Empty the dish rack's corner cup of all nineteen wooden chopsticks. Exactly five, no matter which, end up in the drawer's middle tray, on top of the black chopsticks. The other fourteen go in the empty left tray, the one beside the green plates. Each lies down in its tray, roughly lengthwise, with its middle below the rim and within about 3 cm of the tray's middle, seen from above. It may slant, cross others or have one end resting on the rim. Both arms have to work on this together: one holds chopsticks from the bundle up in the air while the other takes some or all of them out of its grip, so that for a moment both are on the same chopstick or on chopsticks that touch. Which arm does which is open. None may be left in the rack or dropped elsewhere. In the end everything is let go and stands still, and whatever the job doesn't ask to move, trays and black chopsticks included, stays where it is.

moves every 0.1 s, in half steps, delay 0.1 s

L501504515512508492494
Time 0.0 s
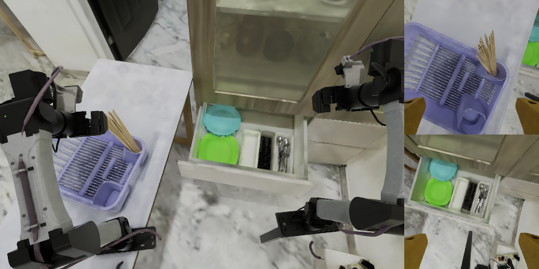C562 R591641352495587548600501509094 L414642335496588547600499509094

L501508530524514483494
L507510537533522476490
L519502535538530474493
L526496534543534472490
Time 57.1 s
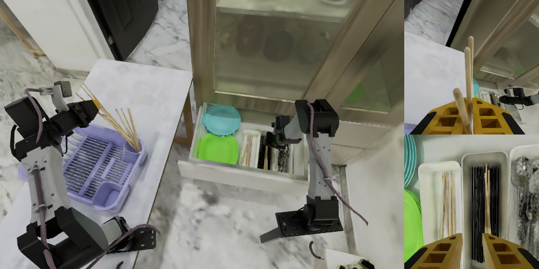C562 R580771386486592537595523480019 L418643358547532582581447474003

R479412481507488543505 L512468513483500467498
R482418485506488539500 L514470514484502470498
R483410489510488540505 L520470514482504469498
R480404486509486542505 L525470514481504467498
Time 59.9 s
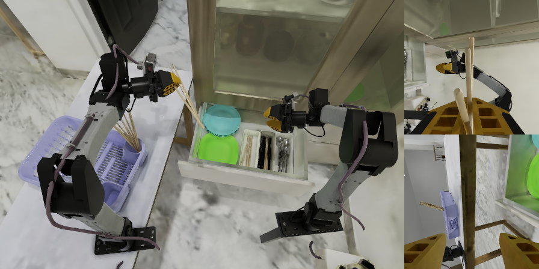C562 R555692372409534525534594495054 L484640372595515527518402491003

R466400487506488528500 L565502527489514489498
R461388485506486530500 L581506529487518489498
R468404488508488524500 L560508523486512492498
R471402487507488526508 L557508524486512492498
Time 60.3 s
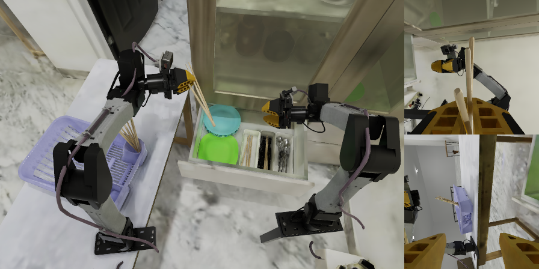C562 R550681371405525521525597496054 L495642374598511518512401494003

R470398484504488527508 L564502529491512490498
R464386477504486529500 L582506532490516487498
R471408474499488525500 L562512524486512492498
R471418465488488525500 L561516526481512493498
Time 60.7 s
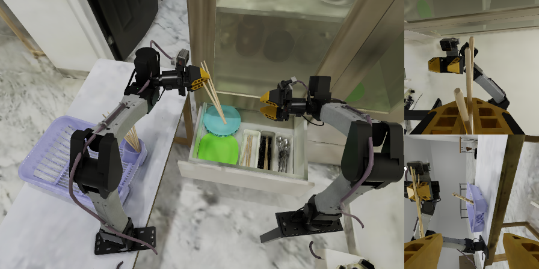C562 R546666372403514519515599506062 L506643377599506509506400495003

R468430462482486525500 L566508530487514490498
R465430458474484524500 L576508530488516491498
R474448458465484519500 L562516522485512494498
R477464465463488513500 L534512517488506498498
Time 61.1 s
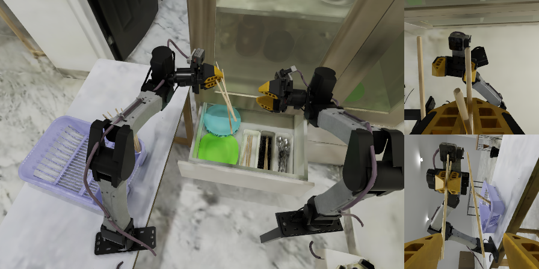C562 R541653371401502515504599511062 L517644379600501500501400499003

R478470474471492508500 L511502517492500499498
R476470478479494505500 L504496519
R481470484487496501500 L504498519
R485466488 L502500518
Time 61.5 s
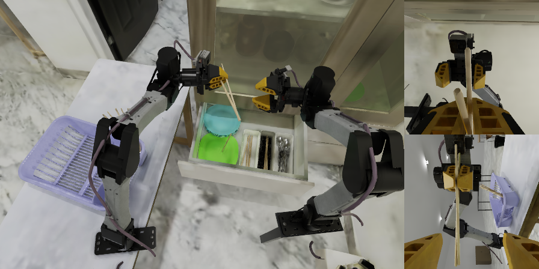C562 R537651368401501511500600495062 L518644379600501499501400503003

R490460494506500500500 L502502518
R491456496512500502500 L502504518
R491456496510500502500 L502504518
R491458496508498501500 L502504518
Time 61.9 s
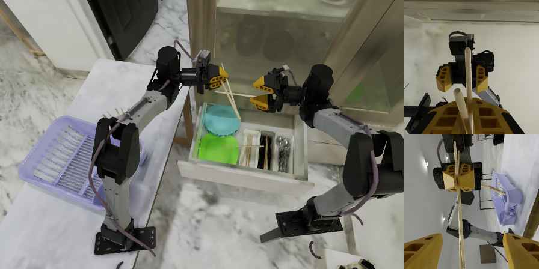C562 R535648369401501511500600494062 L518644379600501499501400503003

R491460495508498501500 L502504518
R494464493511500500500 L504504519
R497470492511500500500 L502504516
R498472493513500501500 L500504511
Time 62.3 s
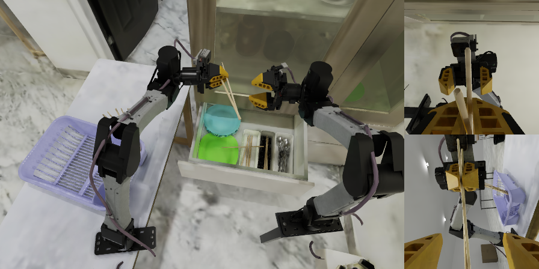C562 R534647369401501511500600492062 L518644380600500499500400502003

R498472493514500501500 L500502511
R499472491514498501500 L500502511
R499474491513498501500 L500502511
R499476491511498500500 L500504511
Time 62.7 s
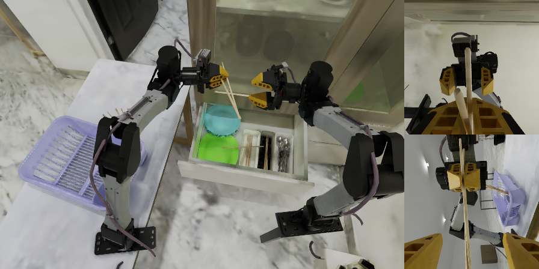C562 R534646369401501511500600493062 L518644380600500499500400502003

R499476491511498500500 L500504511
R499474491513498501500 L499504508
R499472491514498501500 L500504506
R499474491514498501500
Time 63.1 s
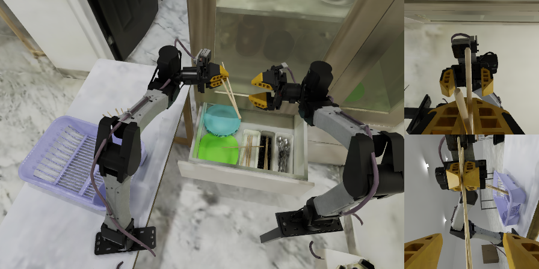C562 R534647369401501511500600492062 L519644381600500499500400502003

R499474491513498501500
R499476491511498500500
R499476491513498501500
R499474491514498501500
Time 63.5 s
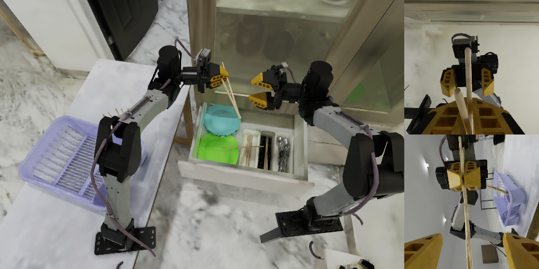C562 R534646369401501511500600492062 L519644381600500499500400502003

R499476491514498501500
R499478491511498500500
R499480491509498499500
R499478491511498500500
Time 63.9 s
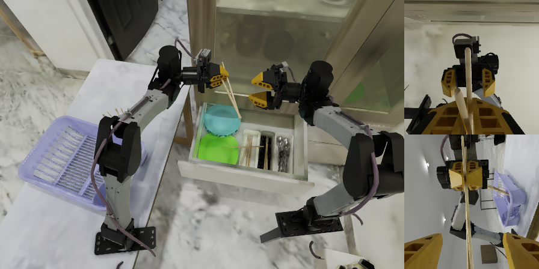C562 R534647369401501511500600491062 L519644381600500499500400503003

R499474491516498502500
R499474491516498502500
R500478489511498500500
R500484489506498500500
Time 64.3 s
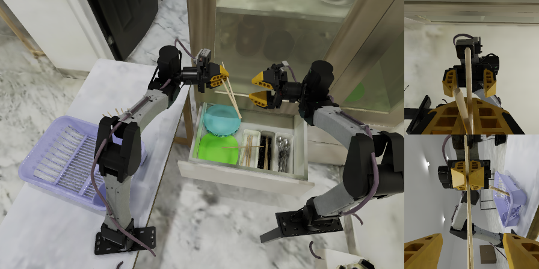C562 R534646369401501511500600493062 L519644381600500499500400503003

R500482489511498500500
R499478491514498501500
R500480489513498501500
R500480489511498500500
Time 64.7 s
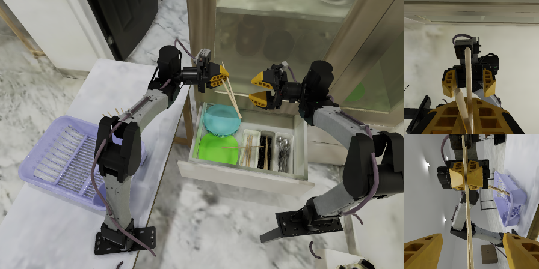C562 R534645369401500511500600494062 L519644381600500499500400503003

R500482489509498499500
R500480489511498500500
R499478491514498501500
R499476491517498500500
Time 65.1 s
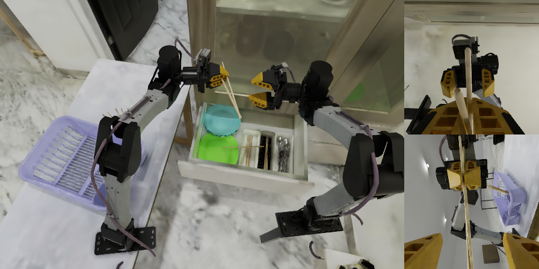C562 R534646369401501511500600492062 L519644381600500499500400503003

R500480489513498501500
R500480489511498500500
R500480489513498501500
R499480491513498501500
